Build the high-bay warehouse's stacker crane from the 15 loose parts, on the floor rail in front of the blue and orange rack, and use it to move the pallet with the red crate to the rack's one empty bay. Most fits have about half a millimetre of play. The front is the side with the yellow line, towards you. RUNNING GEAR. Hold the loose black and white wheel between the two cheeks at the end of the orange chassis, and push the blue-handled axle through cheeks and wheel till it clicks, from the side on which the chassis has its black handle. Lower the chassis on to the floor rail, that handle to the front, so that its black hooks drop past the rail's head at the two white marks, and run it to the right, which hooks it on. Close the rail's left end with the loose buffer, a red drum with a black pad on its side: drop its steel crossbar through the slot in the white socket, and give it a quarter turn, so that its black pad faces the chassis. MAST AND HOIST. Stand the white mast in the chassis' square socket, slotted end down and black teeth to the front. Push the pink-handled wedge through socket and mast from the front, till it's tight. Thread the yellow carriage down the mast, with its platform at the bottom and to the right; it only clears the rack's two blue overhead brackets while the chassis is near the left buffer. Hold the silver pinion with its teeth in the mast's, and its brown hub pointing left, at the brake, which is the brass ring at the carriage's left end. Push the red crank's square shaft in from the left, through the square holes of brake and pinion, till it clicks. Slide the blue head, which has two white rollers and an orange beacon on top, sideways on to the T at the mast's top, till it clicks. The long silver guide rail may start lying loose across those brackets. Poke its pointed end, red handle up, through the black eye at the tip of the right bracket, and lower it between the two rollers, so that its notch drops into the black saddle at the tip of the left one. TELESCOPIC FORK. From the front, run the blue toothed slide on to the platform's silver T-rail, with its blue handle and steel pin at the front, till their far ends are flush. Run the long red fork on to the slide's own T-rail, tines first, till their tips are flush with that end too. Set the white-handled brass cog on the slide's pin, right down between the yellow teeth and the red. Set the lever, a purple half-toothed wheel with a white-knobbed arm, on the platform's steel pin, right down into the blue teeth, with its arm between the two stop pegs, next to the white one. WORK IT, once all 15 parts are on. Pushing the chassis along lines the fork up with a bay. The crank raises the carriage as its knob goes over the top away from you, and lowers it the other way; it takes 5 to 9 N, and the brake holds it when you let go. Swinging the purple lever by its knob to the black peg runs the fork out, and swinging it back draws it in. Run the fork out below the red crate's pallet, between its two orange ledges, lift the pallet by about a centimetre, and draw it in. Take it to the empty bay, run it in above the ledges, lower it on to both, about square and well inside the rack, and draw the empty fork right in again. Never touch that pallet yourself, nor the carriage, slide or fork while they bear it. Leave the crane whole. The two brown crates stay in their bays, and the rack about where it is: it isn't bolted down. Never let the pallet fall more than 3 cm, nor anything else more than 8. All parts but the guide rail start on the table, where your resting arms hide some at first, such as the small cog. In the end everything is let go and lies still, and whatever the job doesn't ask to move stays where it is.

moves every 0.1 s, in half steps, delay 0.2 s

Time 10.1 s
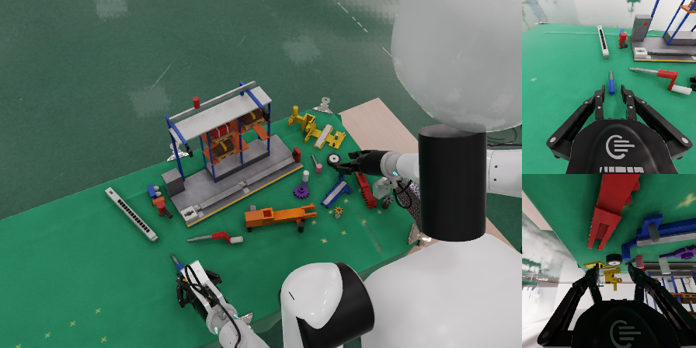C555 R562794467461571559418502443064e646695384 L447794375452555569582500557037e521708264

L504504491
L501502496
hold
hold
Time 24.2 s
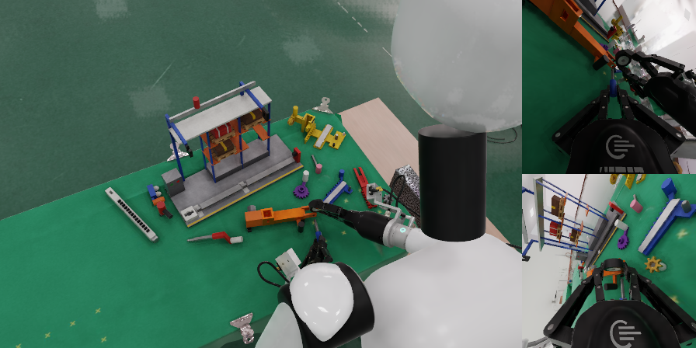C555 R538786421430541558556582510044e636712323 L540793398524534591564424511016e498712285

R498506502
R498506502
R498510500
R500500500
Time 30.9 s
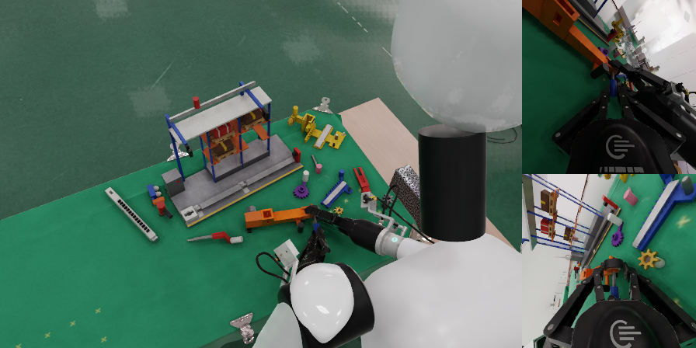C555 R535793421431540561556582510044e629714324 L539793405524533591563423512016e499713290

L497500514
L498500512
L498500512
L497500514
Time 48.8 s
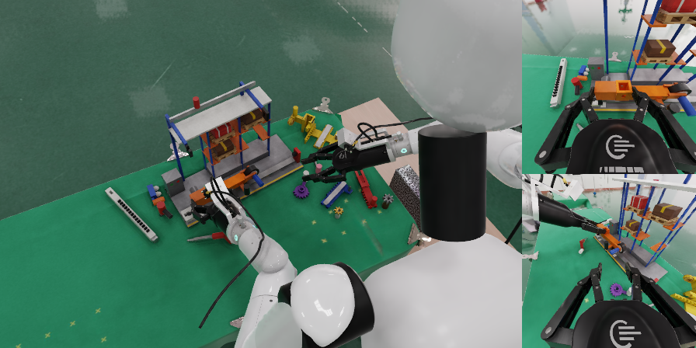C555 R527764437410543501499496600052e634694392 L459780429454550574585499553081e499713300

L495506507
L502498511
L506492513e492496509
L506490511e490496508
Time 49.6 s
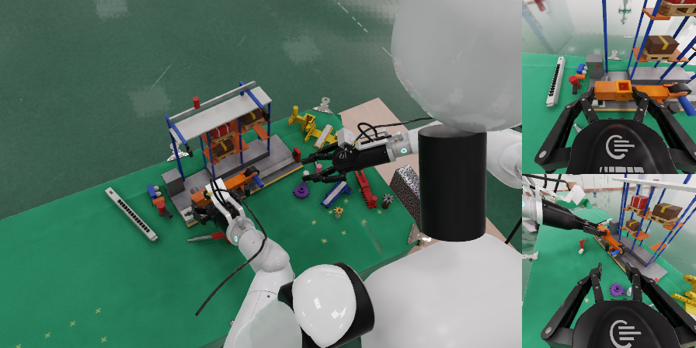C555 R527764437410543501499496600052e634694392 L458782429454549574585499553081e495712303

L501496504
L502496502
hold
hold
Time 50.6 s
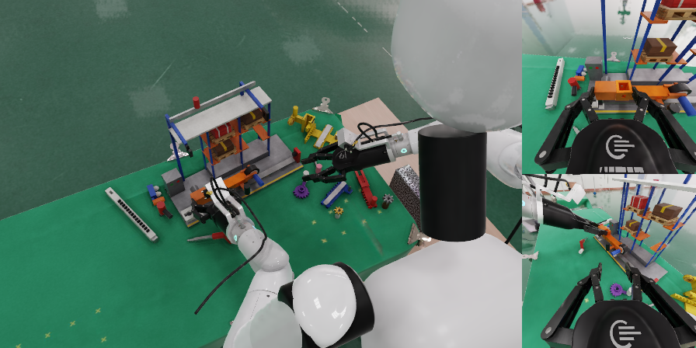C555 R527764437410543501499496600052e634694392 L458782430455549575585499553081e495712303

L502508500e483494513
L496508499
L493510495
L496508497
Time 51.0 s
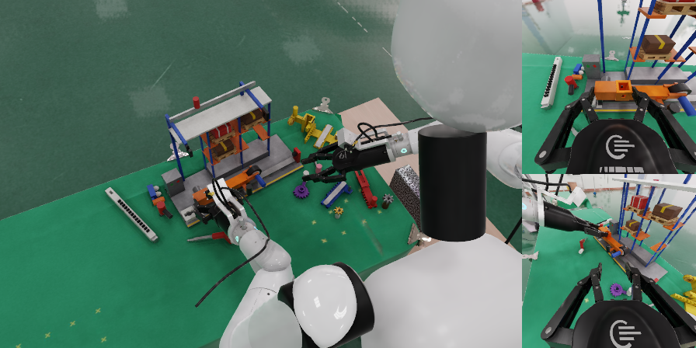C555 R527764437410543501499496600052e634694392 L460784431455549575585498552081e494711304

L502508500e492496513
L504508501e489494514
L498508500
L498510498
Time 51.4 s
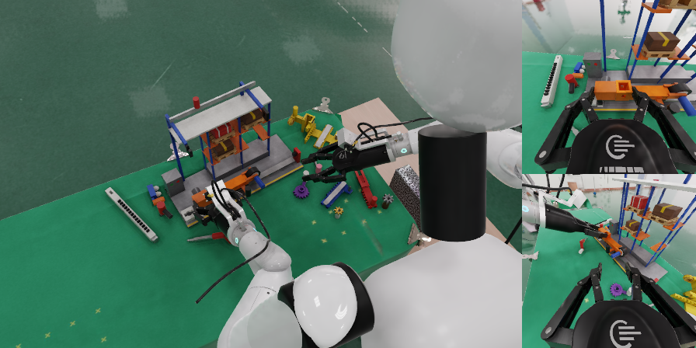C555 R527764437410543501499496600052e634694392 L459785430455549575585498552081e493711305

L498508500
L502506502
L504504503
Le492496509
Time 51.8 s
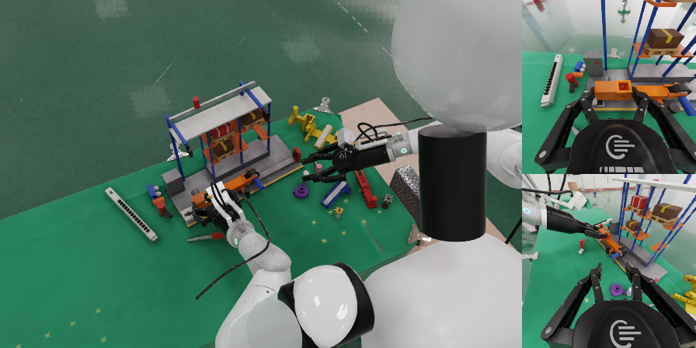C555 R527764437410543501499496600052e634694392 L459786430455549575585499552081e492711306

Le492496509
hold
hold
hold
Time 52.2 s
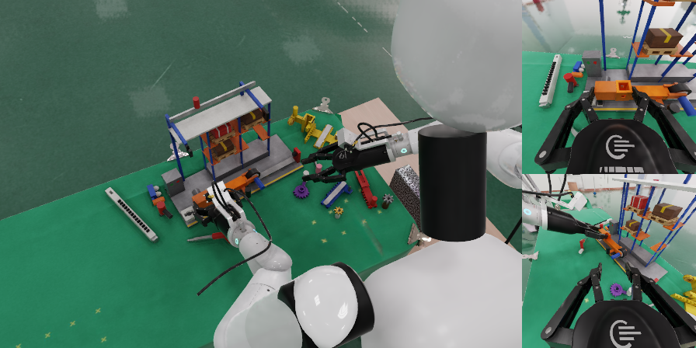C555 R527764437410543501499496600052e634694392 L459787430455549575585499552081e491710307

L498502498
L499504496
L499504496
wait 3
L500500500498500502514
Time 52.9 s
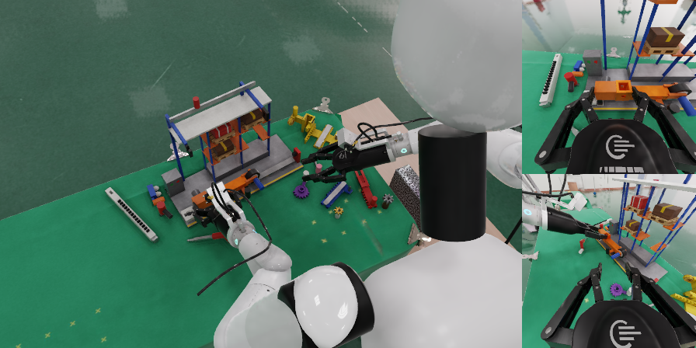C555 R527764437410543501499496600052e634694392 L459787430455549575585499553081e491710307

hold
hold
L501508494498500500494
L501508494498500500491
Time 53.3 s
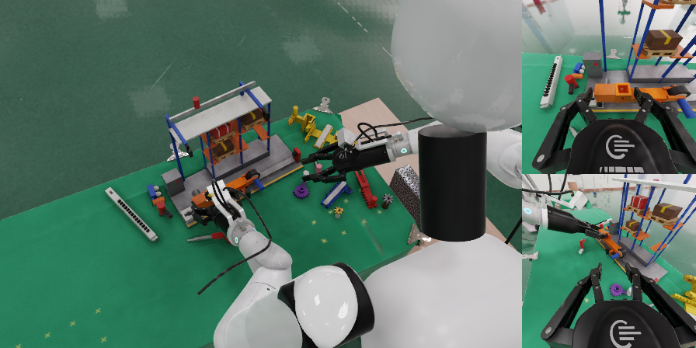C555 R527764437410543501499496600052e634694392 L459786431454548575585500552092e491710308

L501506496500500500493
hold
hold
L504498503
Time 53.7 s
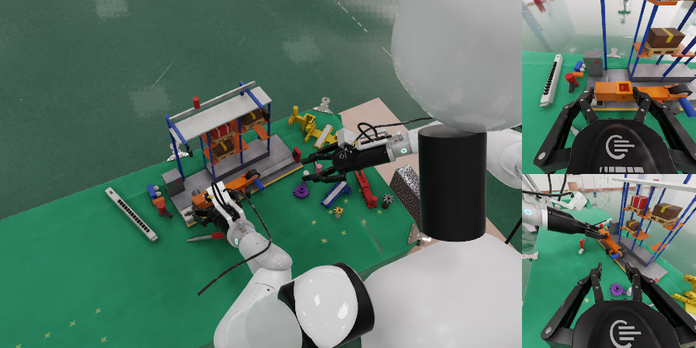C555 R527764437410543501499496600052e634694392 L458787430454549574585499553085e491710308

hold
L506498503
L509500506
L513500508
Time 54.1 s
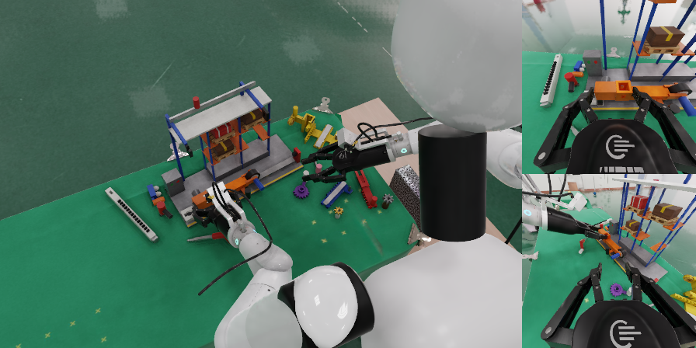C555 R527764437410543501499496600052e634694392 L459787430454549574585500552085e492710308

L514498511
L513498508e495496515
L513500508e493494517
L509500508
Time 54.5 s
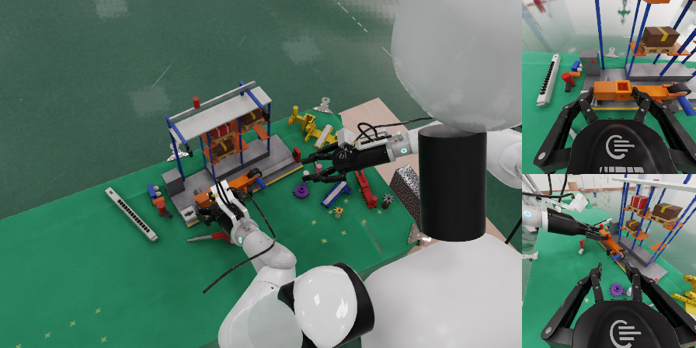C555 R527764437410543501499496600052e634694392 L461787432454549575585499552085e493711309

L507500505
L513500508
L511500506
L513500507
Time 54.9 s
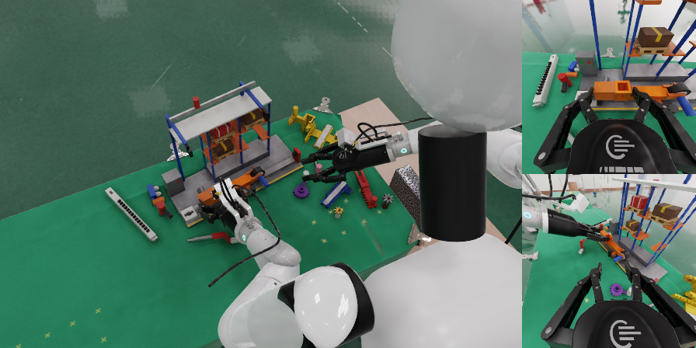C555 R527764437410543501499496600052e634694392 L463787433454549575585500552085e493710312

L513500508e499496516
L515500509e498494520
L513500508
L509500506
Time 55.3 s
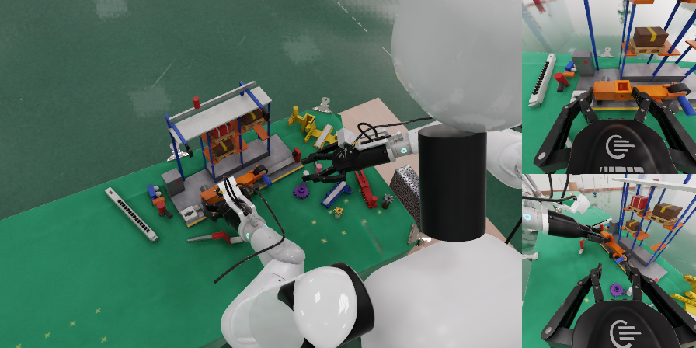C555 R527764437410543501499496600052e634694392 L466787434454549575585500552085e494710314

L505500505
hold
hold
hold
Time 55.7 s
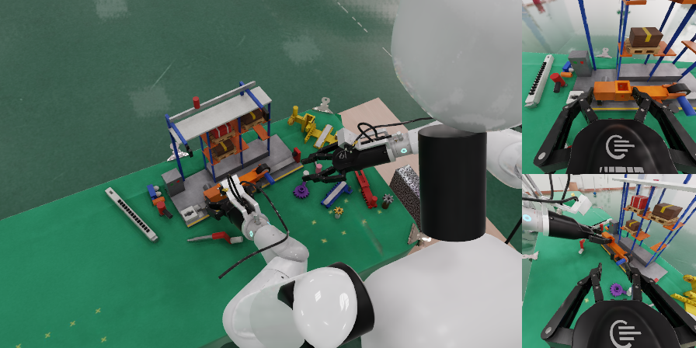C555 R527764437410543501499496600052e634694392 L467787436454549575585500552085e495710316

hold
L500500500500500500514
L500500500500500500514
L500500500500500500510
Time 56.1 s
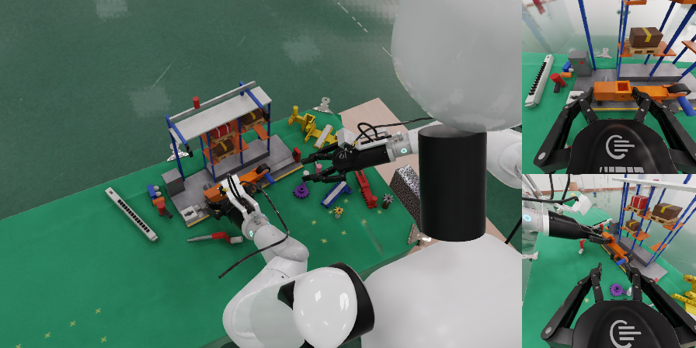C555 R527764437410543501499496600052e634694392 L467787436454549575585500552086e495710316

hold
hold
hold
hold
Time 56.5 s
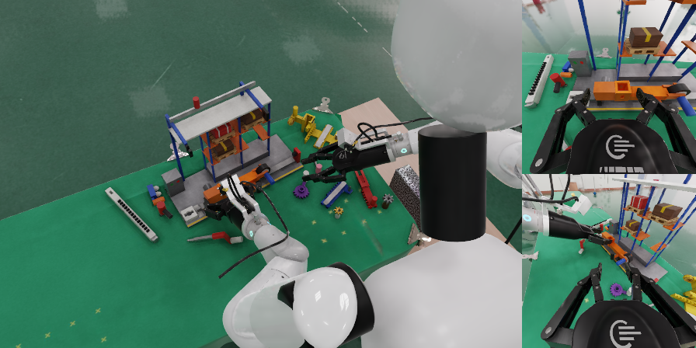C555 R527764437410543501499496600052e634694392 L467787436454549575585500552098e494710315

L510488481
L521476463
L486476457498504500460
L446478461496508501460
L430480471497506504460
L437484480498508502475
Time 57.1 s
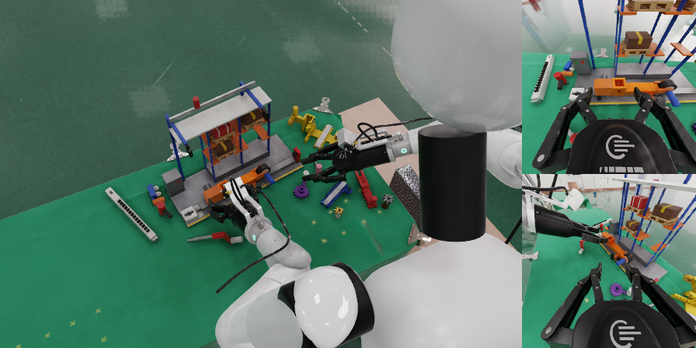C555 R527764437410543501499496600052e634694392 L469783430457549576587499550079e490709310

L435488486496510499487
L419488485496510501495
L421496485490512498500
L424504484483512495500
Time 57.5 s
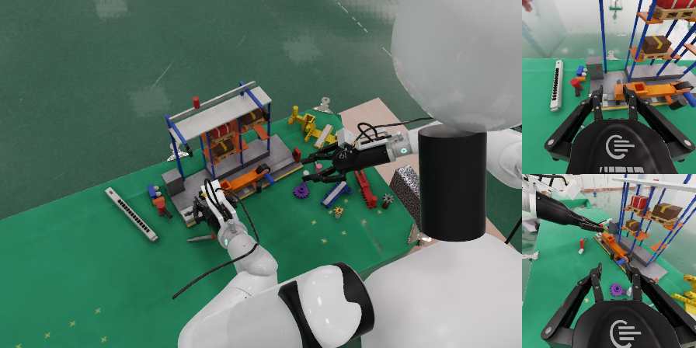C555 R527764437410543501499496600052e634694392 L456780427462551577590500544045e475702303

L429500487485510495500
L435508488481508492500
L442518485479508492500
L441510489481506492500
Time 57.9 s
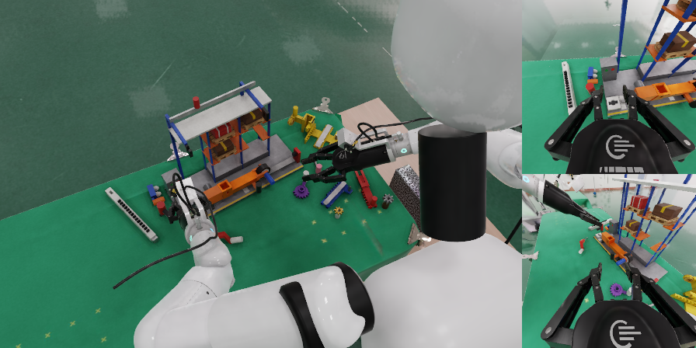C555 R527764437410543501499496600052e634694392 L443781424470560574593501536045e460690303

L465508491489504496500
L474504495493502497500
L479510492491504496500
L469506494491502496500
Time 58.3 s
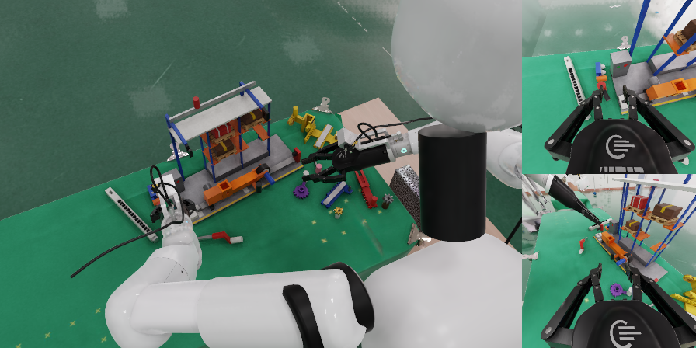C555 R527764437410543501499496600052e634694392 L435783423476569568595501532045e452677309

L472502495493502497500
L480504496494502497500
L484504497494502497500
L484504497494504499500
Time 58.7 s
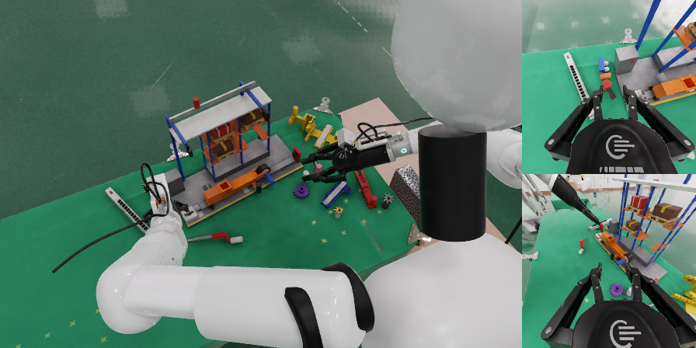C555 R527764437410543501499496600052e634694392 L430785421479574564595500530045e449671314

L488502500494504499500
L490504500
L496500501
hold
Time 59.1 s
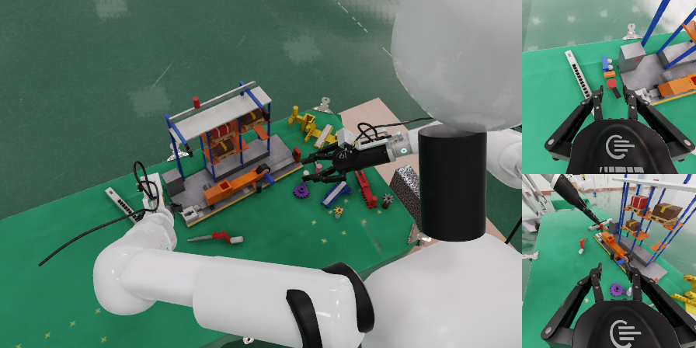C555 R527764437410543501499496600052e634694392 L427786421481576562596500529045e449666319

hold
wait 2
L495518513
L491534527498502500500
L499536528
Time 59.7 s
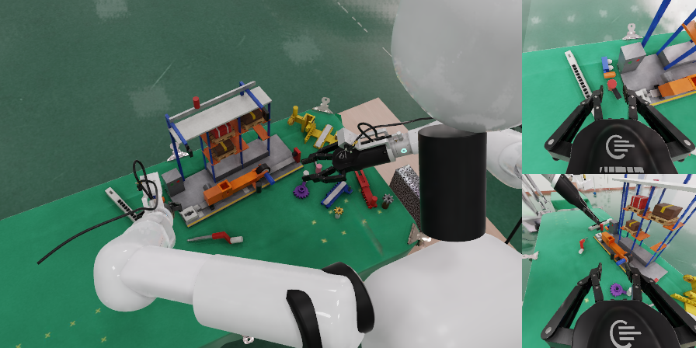C555 R527764437410543501499496600052e634694392 L426786421481577562596500528045e449666321

L505524527
L503514515502502500460
L504508503500500500460
L502502500500500500467
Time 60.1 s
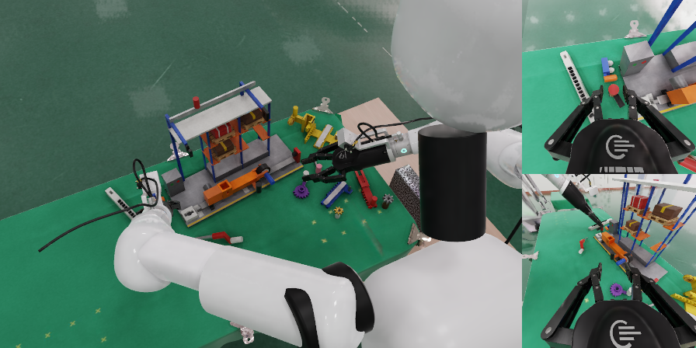C555 R527764437410543501499496600052e634694392 L425792426482577561596500528039e454669329

L500500500500500500477
L500500500500500500477
L500500500500500500477
L500490500
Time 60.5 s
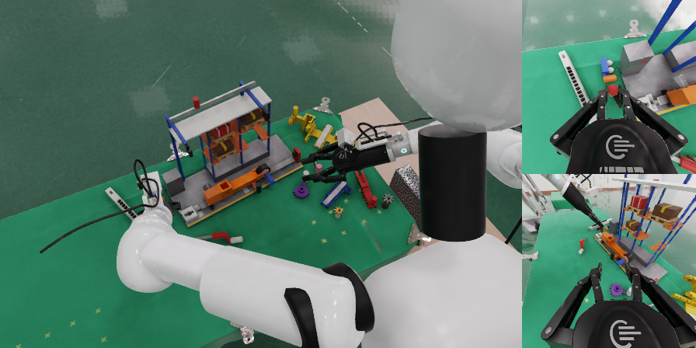C555 R527764437410543501499496600052e634694392 L425792426482577561596500528024e454669329

L500480500
L496460499
L492446499
L492462499
L492486499
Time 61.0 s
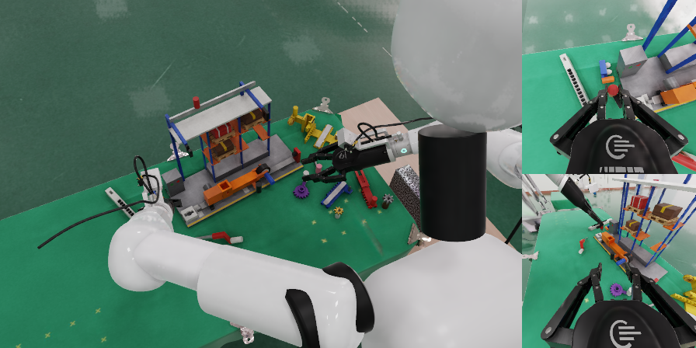C555 R527764437410543501499496600052e634694392 L426787426483577562596500527024e452666328

L497502495
hold
hold
hold
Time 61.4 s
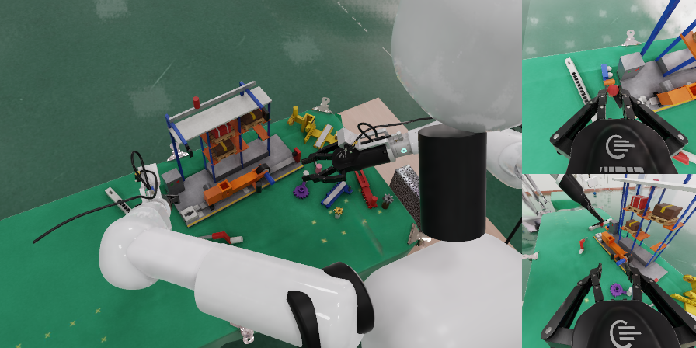C555 R527764437410543501499496600052e634694392 L426784426482577562596500528024e450662327

L527492495500510500490
L557486490498520500490
L560482493500522500490
L554482494500520500490
L548486493500518500490
L545488496500518500490
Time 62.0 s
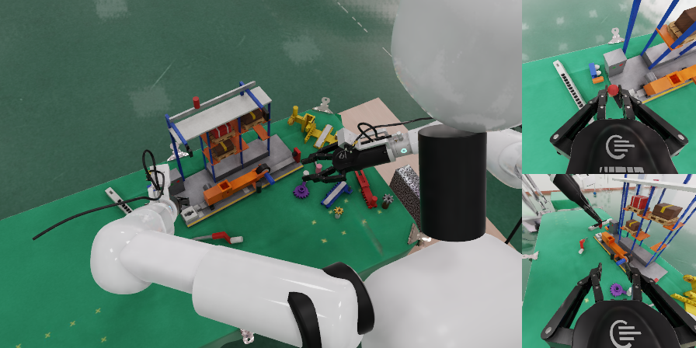C555 R527764437410543501499496600052e634694392 L435782424490577563599500516024e448659324

L535490496500514500490
L525492497500510500490
L514504499
L506512499
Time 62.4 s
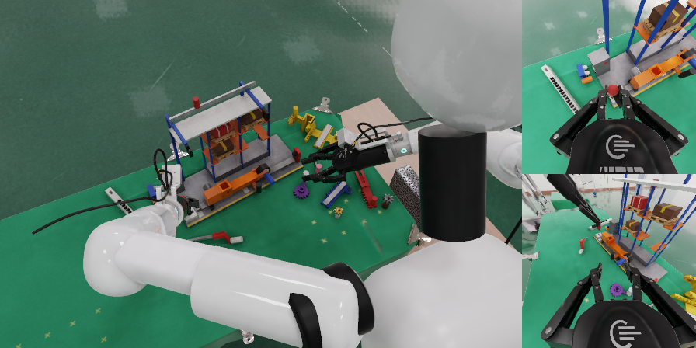C555 R527764437410543501499496600052e634694392 L444780423497577563600500505024e447657323

L504516499
L507514503
L507514503
L507514503500504500490
